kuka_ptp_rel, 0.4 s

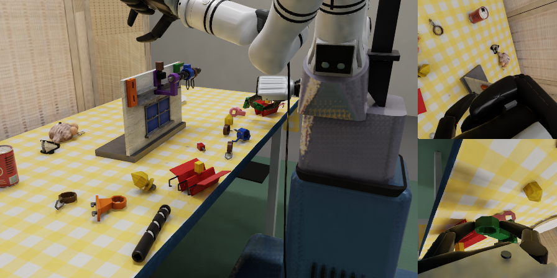R joints -2 -102 -9 -85 -96 91 -83, 251 -275 59, 48 -37 -79, 82 50 27, 32, tips -7 73 134, -6 127 140, -14 89 85, -32 88 81, -51 93 79. L joints 1 -63 -26 -131 95 71 63, 364 265 338, 66 -14 -73, 66 -36 66, 31, tips 13 69 134, 15 122 140, 20 86 84, 37 87 77, 55 94 73. Camera -49 878 391, 36 -86 -35, -92 -39 0

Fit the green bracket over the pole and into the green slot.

R: PTP_REL {A1 6.33, A2 3.57, A3 1.51, A4 2.24, A5 -0.46, A6 0.16, A7 21.36}
R: GRIP(0.0)
L: GRIP(33.4)
